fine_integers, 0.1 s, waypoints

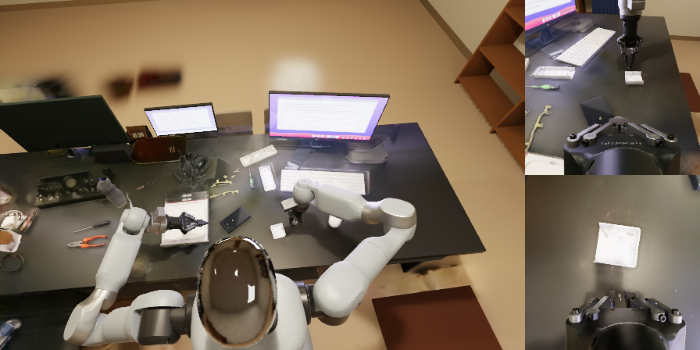R 410 -207 14, -5 14 -99, 96 29 0, 15. L 402 170 150, 14 -82 -56, -99 -17 0, 0. Camera -104 -43 1278, 54 -4 -84, -10 -99 -2
41037,-20665,1403,-18053,-24226,-1236,1496,40170,16977,15016,17861,-15064,9566,0

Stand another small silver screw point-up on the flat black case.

41520,-21528,1671,-16199,-22828,-2764,1583,40285,16970,15010,17864,-15138,9586,53
